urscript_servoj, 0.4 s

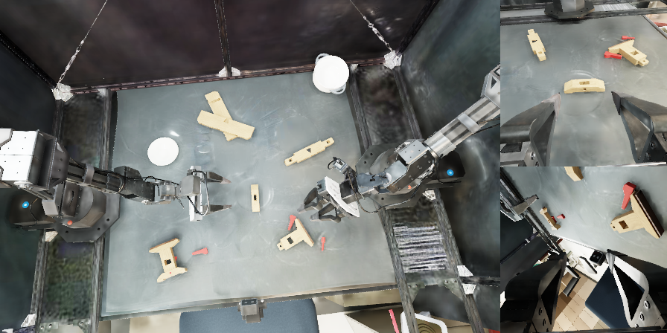R joints 31 -30 62 121 -18 11, -107 -171 142, -13 76 -64, -38 -63 -67, 47. L joints -3 12 57 -2 -48 2, -18 36 78, -4 -94 -34, -100 4 0, 63. Camera -222 -22 923, 31 -2 -95, -10 -99 -2
servoj([0.5369, -0.5197, 1.0891, 2.1044, -0.3214, 0.1962]) # right
rq_move(65) # right
servoj([-0.0534, 0.2085, 1.0012, -0.0329, -0.8390, 0.0410]) # left
rq_move(0) # left

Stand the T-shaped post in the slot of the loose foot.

servoj([0.5366, -0.3988, 1.0035, 2.4565, -0.3339, 0.1683]) # right
rq_move(68) # right
servoj([-0.0534, 0.2079, 1.0012, -0.0329, -0.8381, 0.0412]) # left
